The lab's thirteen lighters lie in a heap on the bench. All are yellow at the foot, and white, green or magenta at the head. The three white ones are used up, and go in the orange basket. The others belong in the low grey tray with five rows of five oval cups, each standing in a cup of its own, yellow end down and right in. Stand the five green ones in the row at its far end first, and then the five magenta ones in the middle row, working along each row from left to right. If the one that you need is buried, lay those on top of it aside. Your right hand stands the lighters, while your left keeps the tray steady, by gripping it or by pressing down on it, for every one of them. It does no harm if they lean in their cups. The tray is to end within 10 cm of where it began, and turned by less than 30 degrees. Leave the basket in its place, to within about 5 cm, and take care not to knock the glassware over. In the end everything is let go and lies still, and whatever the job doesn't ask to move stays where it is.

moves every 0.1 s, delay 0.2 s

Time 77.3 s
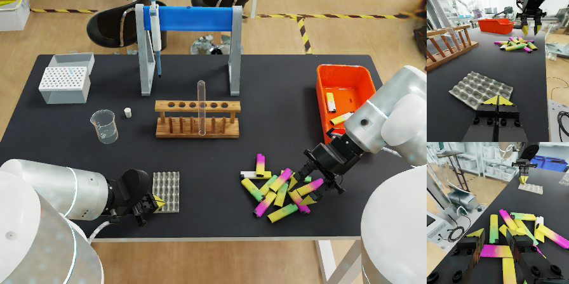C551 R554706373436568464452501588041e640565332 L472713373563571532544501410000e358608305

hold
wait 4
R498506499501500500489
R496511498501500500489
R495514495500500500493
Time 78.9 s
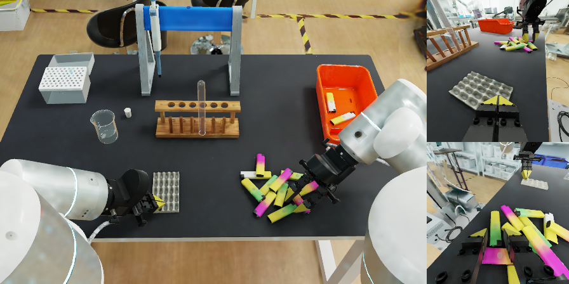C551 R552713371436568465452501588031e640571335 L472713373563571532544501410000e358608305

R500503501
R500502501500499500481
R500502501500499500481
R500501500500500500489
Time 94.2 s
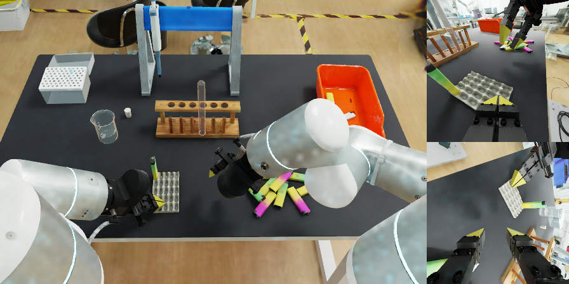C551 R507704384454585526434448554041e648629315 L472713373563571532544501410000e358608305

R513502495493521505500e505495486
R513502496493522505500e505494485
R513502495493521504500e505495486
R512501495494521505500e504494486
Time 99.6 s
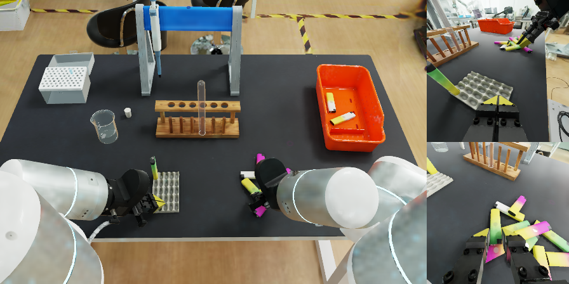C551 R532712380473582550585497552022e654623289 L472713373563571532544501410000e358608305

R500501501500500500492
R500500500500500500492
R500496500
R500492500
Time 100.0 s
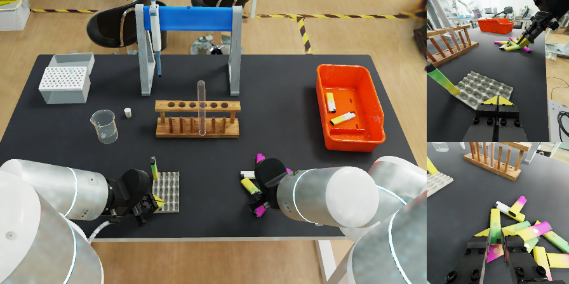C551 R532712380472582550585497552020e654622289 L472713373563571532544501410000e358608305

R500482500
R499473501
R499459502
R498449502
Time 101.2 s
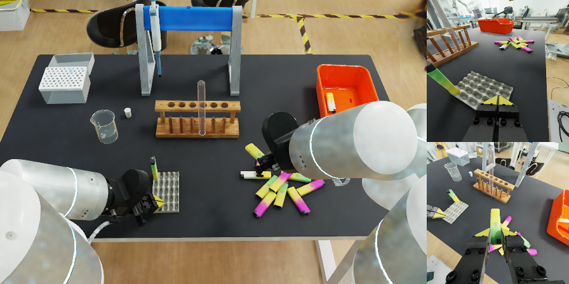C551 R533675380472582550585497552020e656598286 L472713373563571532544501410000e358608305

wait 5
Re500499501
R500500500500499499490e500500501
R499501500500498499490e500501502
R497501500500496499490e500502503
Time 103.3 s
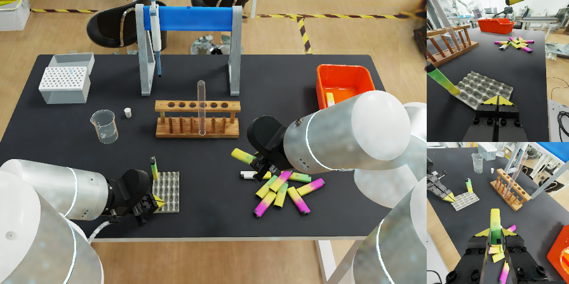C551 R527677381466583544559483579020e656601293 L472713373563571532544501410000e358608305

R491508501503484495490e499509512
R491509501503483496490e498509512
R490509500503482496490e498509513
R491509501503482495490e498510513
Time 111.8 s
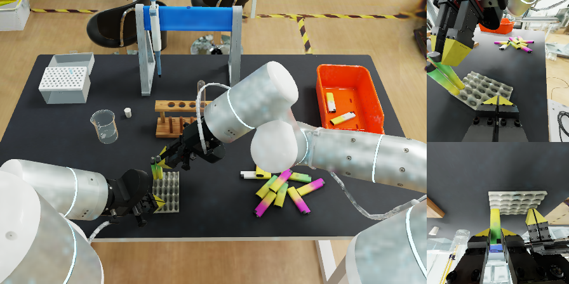C551 R470700395429570499500499400020e627638348 L472713373563571532544501410000e358608305

R501503500
hold
hold
hold
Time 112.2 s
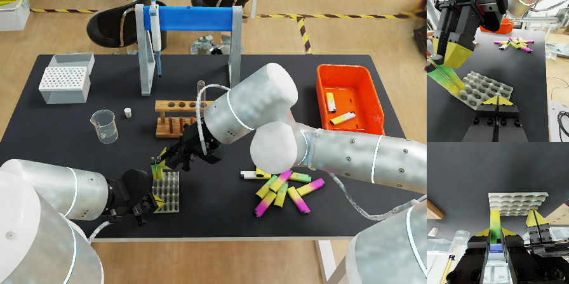C551 R471701395429570499501500400020e627638348 L472713373563571532544501410000e358608305

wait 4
R500500500500500500514
R500500500500500500510
R500500500500500500506
hold
hold
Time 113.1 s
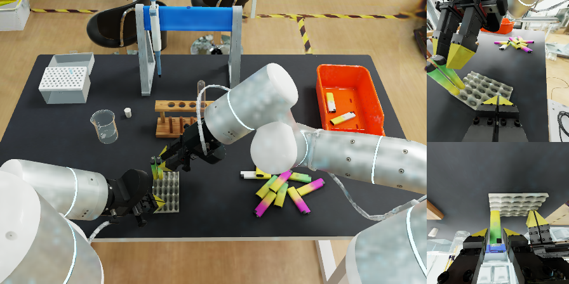C551 R471701395429570499501500400029e627638348 L472713373563571532544501410000e358608305

hold
R505495500
R510490500
R510486500
R507485500
R506485500
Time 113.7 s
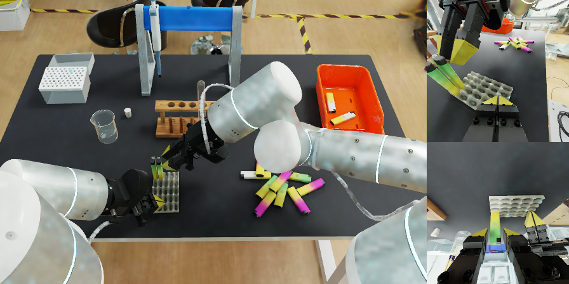C551 R473700395429570499500499400029e629637347 L472713373563571532544501410000e358608305

R507486500
R508475500500500500513
R509464500500500500513
R505471501501500501508
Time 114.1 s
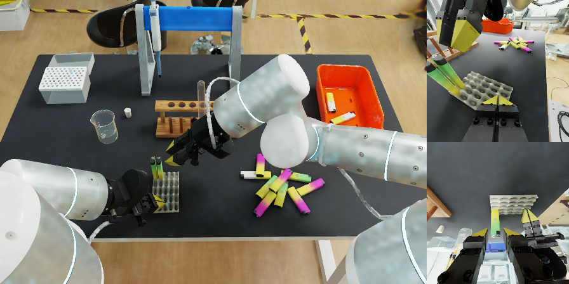C551 R476695395429571499500499400032e631633345 L472713373563571532544501410000e358608305

R500485501
R500496499
R500498499
hold
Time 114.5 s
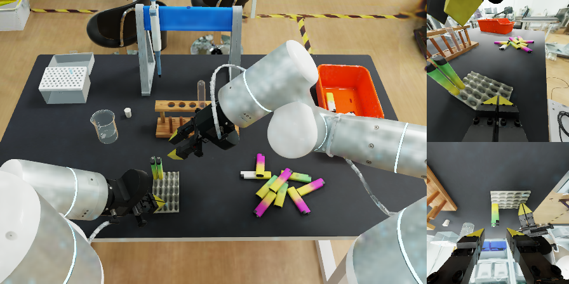C551 R478687396429570499500499400042e634629344 L472713373563571532544501410000e358608305

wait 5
R500500500e500498501
R502502500498501499500e500497501
R505504500496503498500e501494501
R507505501495505497500e502491502
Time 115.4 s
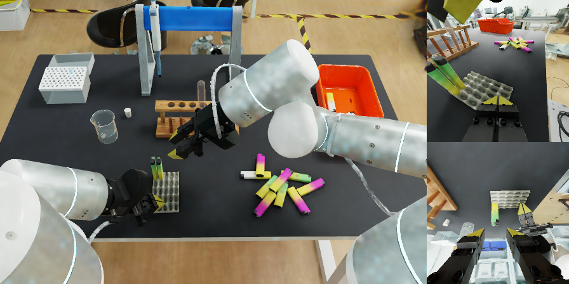C551 R478687395429570499500499400042e634628344 L472713373563571532544501410000e358608305

R510506502494506496500e503488502
R512507501493508495500e503486502
R515507501492510494500e504483502
R517508501491510493500e504481502
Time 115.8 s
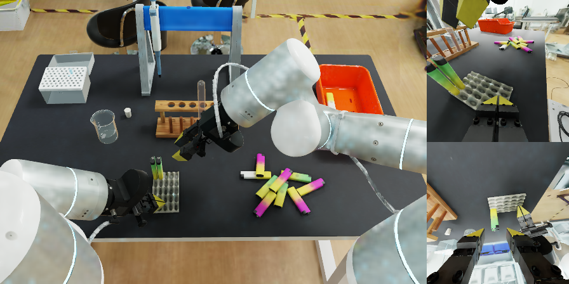C551 R482689396432573499491490401042e635625345 L472713373563571532544501410000e358608305

R518509501490512492500e503479503
R520509502490514492500e503477503
R522509501490514492500e503475503
R523510500489515491500e502474503
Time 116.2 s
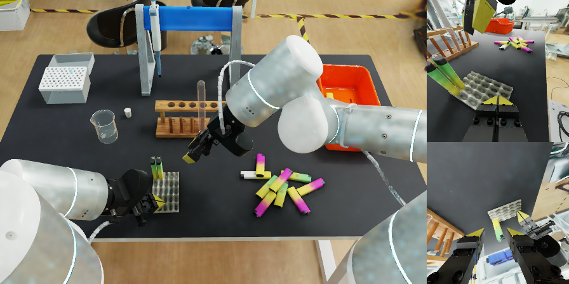C551 R489693396440580499472477407042e637617345 L472713373563571532544501410000e358608305

R524510501489517490500e501473503
R525509501489518490500e500471504
R527508501490519490500e499470503
R528508501490520489500e498469503
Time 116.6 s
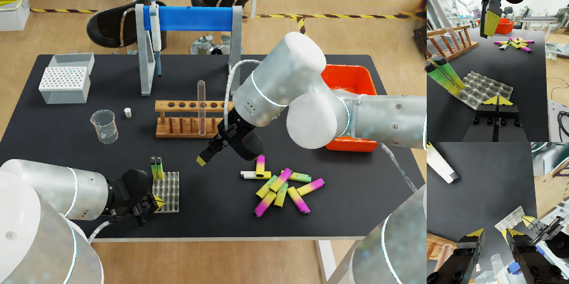C551 R499698396450587498446467422042e638607346 L472713373563571532544501410000e358608305

R528507500490521489500e497469503
R527506501491521489500e496469504
R528506500492521489500e494469504
R528505500493522489500e493469504
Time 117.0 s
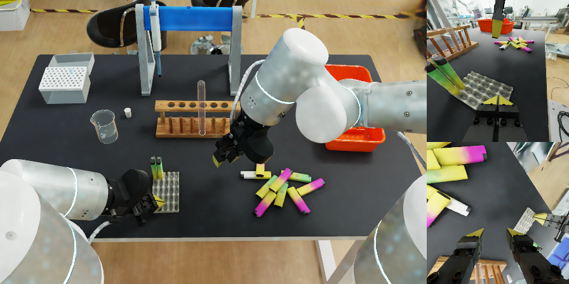C551 R511701396463593497420467450042e637594347 L472713373563571532544501410000e358608305

R528505500493523489500e492470503
R527504500494522489500e491471504
R526503500495522489500e490471504
R526502500496522489500e489472503
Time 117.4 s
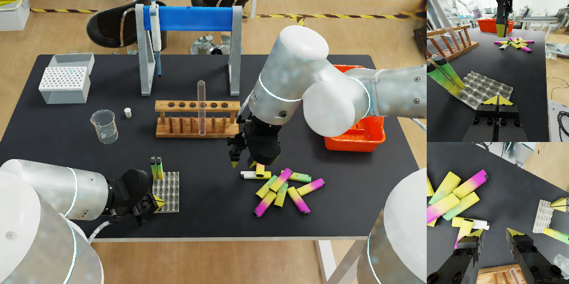C551 R523704396477597497404477484042e635582348 L472713373563571532544501410000e358608305

R525501500497521489500e488473503
R524500500498520490500e488475503
R522500500499519490500e488476503
R521500500499518491500e488478503
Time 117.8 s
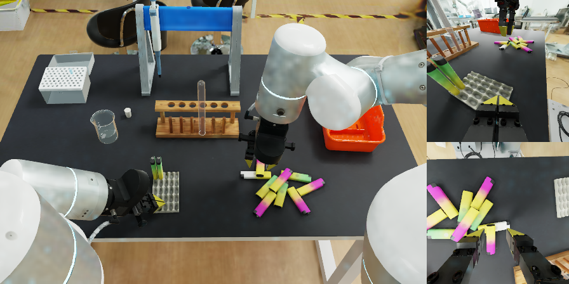C551 R534705396492600496402492519042e631571349 L472713373563571532544501410000e358608305

R519499500500517492500e488480503
R519499500501516492500e488481502
R517499499501514492500e489484502
R514499499501513493500e489486503
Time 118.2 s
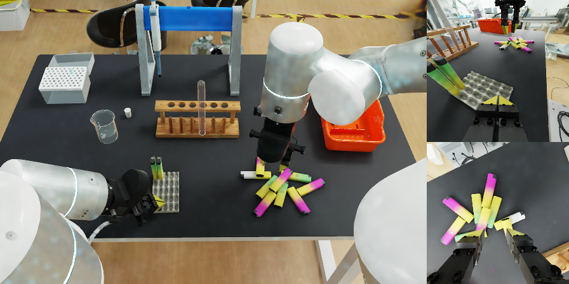C551 R543704396503600496411505545042e626562350 L472713373563571532544501410000e358608305

R511499500501511495500e490488502
R510500500501509495500e492490502
R508500500500507496500e493493502
R505500500500504498500e495495501
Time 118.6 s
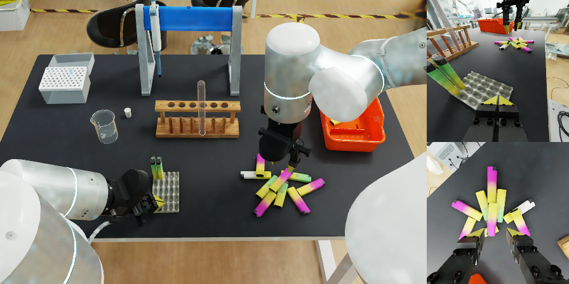C551 R550704396511599495422512562042e622557350 L472713373563571532544501410000e358608305

R503500500501503499500e497496501
Re498498500
hold
hold
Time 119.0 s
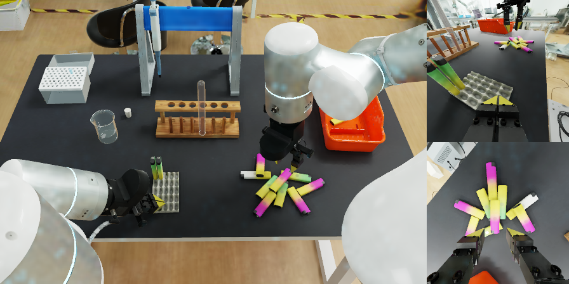C551 R551704396514599495427513567042e621555350 L472713373563571532544501410000e358608305

hold
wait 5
R501504500500500500489
R501508499501500501489
R502511499501500501493
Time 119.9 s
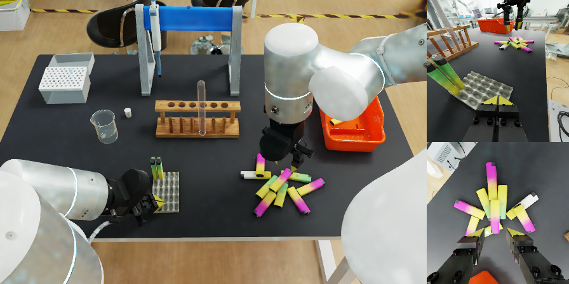C551 R551704395514599496427513567040e621555350 L472713373563571532544501410000e358608305

R503511499501500501500
R503511500501500501500
R502511499501501502500
R502509500
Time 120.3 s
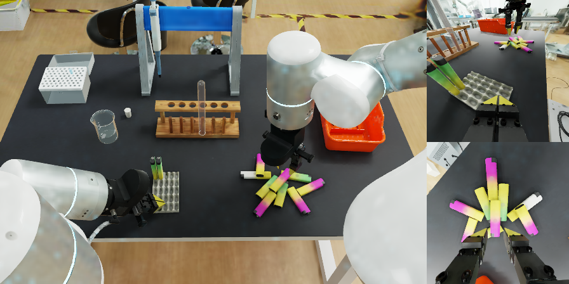C551 R552708395512599498426511566031e621557351 L472713373563571532544501410000e358608305

R503507500
R502505501
R500505501
R500505501
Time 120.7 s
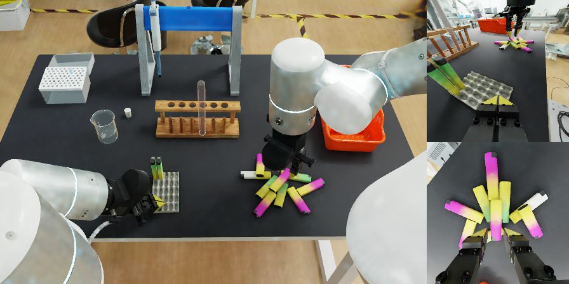C551 R552711395511599498426509567031e622559352 L472713373563571532544501410000e358608305

R500505501
R501505501
R501505502
R501504502
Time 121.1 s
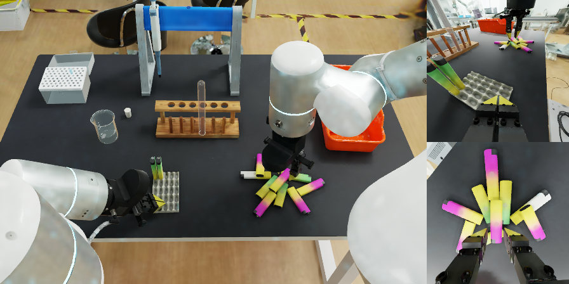C551 R552712394511599498426509567031e622560353 L472713373563571532544501410000e358608305

R500503502
R500501501500500500481
R500500501500500500481
R500500501500500500489
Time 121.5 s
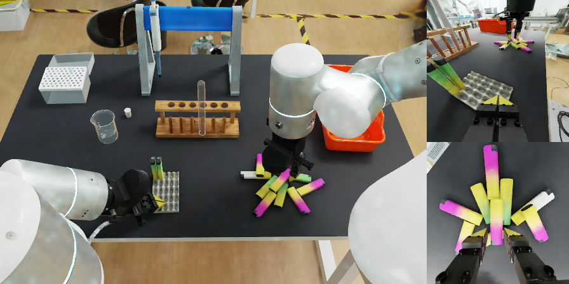C551 R553714394511599498426509567028e622561353 L472713373563571532544501410000e358608305

R500500501500500500492
R500500501500500500492
R500500501500500500492
R500496501
R500492501
R499482501
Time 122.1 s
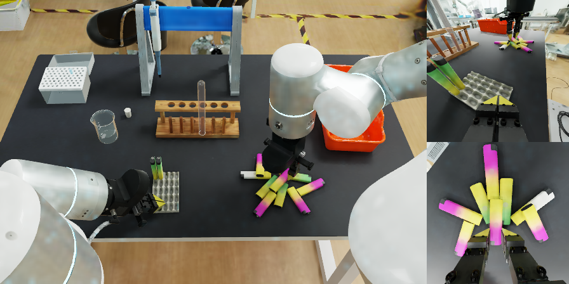C551 R553714395511599498426510567021e622560353 L472713373563571532544501410000e358608305

R499474500
R498468500
R498466501
R497478501
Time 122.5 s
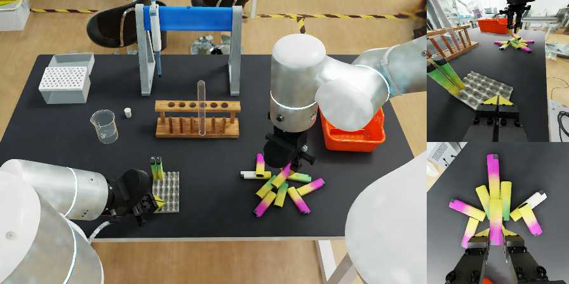C551 R553707395512599497426510567021e623557350 L472713373563571532544501410000e358608305

R497490501
R499498499
hold
hold
